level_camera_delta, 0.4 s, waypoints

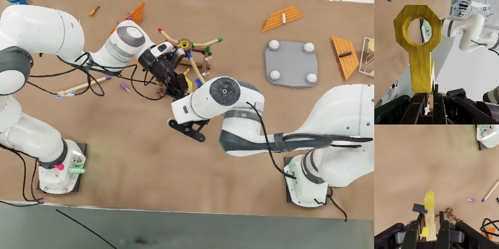R 5 893 368, -27 94 21, -88 -32 36, 30. L 19 902 432, 67 25 -70, 39 -92 4, 12. Camera 1205, 2 94 35, 100 -2 0

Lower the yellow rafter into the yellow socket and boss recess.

R502491498500500500499 L497502500500500500488
